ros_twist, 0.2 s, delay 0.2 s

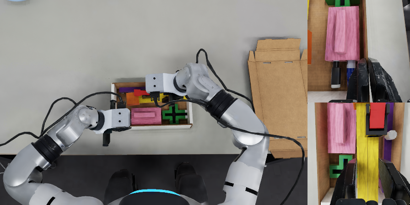R 331 -15 86, -2 39 -92, 100 8 1, 26. L 249 85 47, 5 -64 -77, -100 -5 -2, 2. Camera 60 6 938, 28 1 -96, 3 -100 0

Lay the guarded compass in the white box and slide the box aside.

right_twist: {linear: {x: 0.001, y: 0.028, z: -0.005}, angular: {x: 0.00, y: 0.00, z: 0.00}}
right_gripper: {position: 0.000}
left_twist: {linear: {x: -0.001, y: 0.003, z: -0.004}, angular: {x: 0.02, y: 0.02, z: 0.02}}
left_gripper: {position: 0.000}
